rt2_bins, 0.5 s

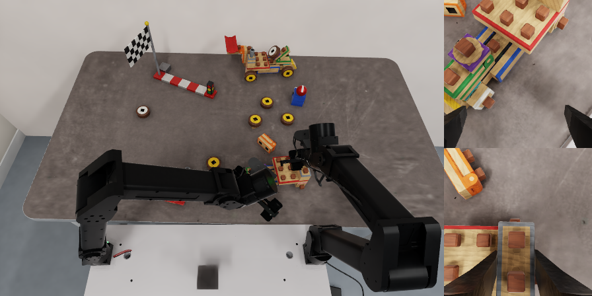R 270 -291 87, 48 3 -88, 12 -99 3, 31. L 160 -150 89, 39 -43 -81, -73 -68 0, 88. Camera -142 -32 836, 52 -1 -86, 0 -100 1

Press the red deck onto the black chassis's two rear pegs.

0 128 128 125 128 130 128 255 128 128 128 128 128 128 0
